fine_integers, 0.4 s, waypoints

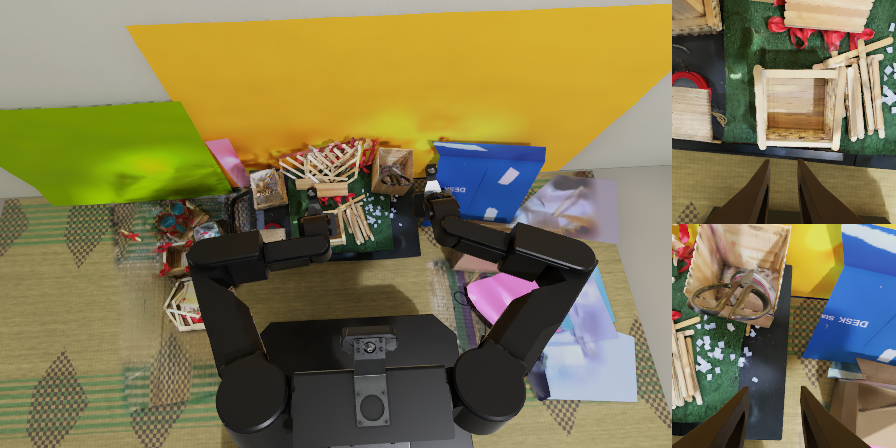R 498 -224 228, 58 1 -82, 7 -100 4, 34. L 445 86 182, 36 0 -93, 9 -100 3, 19. Camera 58 57 1240, 35 -2 -94, -6 -100 0
49823,-22419,22757,29749,1179,9479,3432,44485,8599,18216,30681,1409,5718,1854

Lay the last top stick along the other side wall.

49827,-22397,22769,29748,1177,9480,3337,43014,9090,18284,30632,1235,6056,1910
